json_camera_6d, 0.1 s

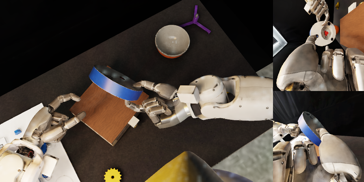R -14 3 767, -88 -46 -14, 48 -86 -17, 29, tips -43 -75 195, -41 -116 199, -22 -78 99, -2 -81 93, 16 -87 81. L -156 51 749, 93 -28 23, -35 -53 77, 58, tips -50 63 193, -49 135 199, -20 79 100, 0 81 94, 18 85 83. Camera 955, 0 -30 -95
{"right": {"position": [-0.014, 0.003, 0.767], "rotation": [0.045, 0.221, -0.974, 0.475, -0.862, -0.174], "gripper": 0.029, "thumb": [-0.043, -0.075, 0.195], "index": [-0.041, -0.116, 0.199], "middle": [-0.022, -0.078, 0.099], "ring": [-0.002, -0.081, 0.093], "little": [0.016, -0.087, 0.081]}, "left": {"position": [-0.156, 0.051, 0.749], "rotation": [0.091, 0.802, 0.590, -0.350, -0.529, 0.773], "gripper": 0.058, "thumb": [-0.050, 0.063, 0.193], "index": [-0.049, 0.135, 0.199], "middle": [-0.020, 0.079, 0.100], "ring": [0.000, 0.081, 0.094], "little": [0.018, 0.085, 0.083]}}

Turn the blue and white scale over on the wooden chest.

{"right": {"position": [-0.022, -0.002, 0.760], "rotation": [0.111, 0.092, -0.990, 0.502, -0.864, -0.024], "gripper": 0.000, "thumb": [-0.043, -0.075, 0.195], "index": [-0.041, -0.116, 0.199], "middle": [-0.022, -0.078, 0.099], "ring": [-0.002, -0.081, 0.093], "little": [0.016, -0.087, 0.081]}, "left": {"position": [-0.158, 0.055, 0.748], "rotation": [0.240, 0.808, 0.538, -0.324, -0.456, 0.829], "gripper": 0.060, "thumb": [-0.049, 0.064, 0.193], "index": [-0.049, 0.134, 0.199], "middle": [-0.020, 0.079, 0.100], "ring": [0.000, 0.081, 0.094], "little": [0.018, 0.085, 0.083]}}
